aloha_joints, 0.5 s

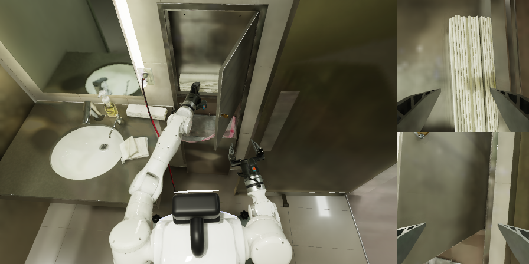R joints -131 -75 99 -138 14 -3 4, 421 -201 211, 96 18 20, 17 -98 8, 84. L joints 37 -85 -53 -59 60 8 -25, 788 -14 188, 93 -31 -21, -20 6 -98, 70. Camera -110 -8 1101, 56 0 -83, -3 -100 -2
[0.640, -1.484, -0.924, -1.031, 1.048, 0.147, -0.444, 0.82, -2.284, -1.311, 1.725, -2.409, 0.239, -0.059, 0.078, 0.99]

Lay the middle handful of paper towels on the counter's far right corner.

[0.585, -1.527, -0.925, -0.905, 1.044, 0.116, -0.397, 0.82, -2.284, -1.311, 1.725, -2.409, 0.239, -0.059, 0.078, 0.99]
